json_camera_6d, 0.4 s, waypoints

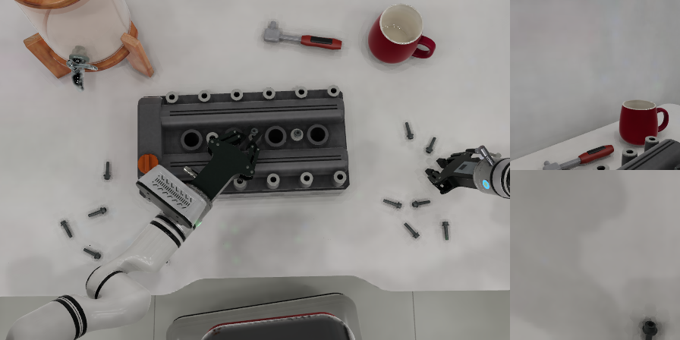R 326 -2 957, -23 -8 97, -75 65 -12, 22. L -5 -56 887, 60 -70 38, 79 60 -12, 12. Camera 972, 0 -20 -98
{"right": {"position": [0.326, -0.002, 0.957], "rotation": [0.621, 0.756, 0.207, -0.750, 0.650, -0.123], "gripper": 0.022}, "left": {"position": [-0.005, -0.056, 0.887], "rotation": [0.151, -0.371, -0.916, 0.788, 0.605, -0.115], "gripper": 0.012}}

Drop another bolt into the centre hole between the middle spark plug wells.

{"right": {"position": [0.335, 0.012, 0.965], "rotation": [0.617, 0.762, 0.197, -0.754, 0.644, -0.127], "gripper": 0.023}, "left": {"position": [-0.006, -0.055, 0.891], "rotation": [0.151, -0.372, -0.916, 0.787, 0.606, -0.116], "gripper": 0.000}}
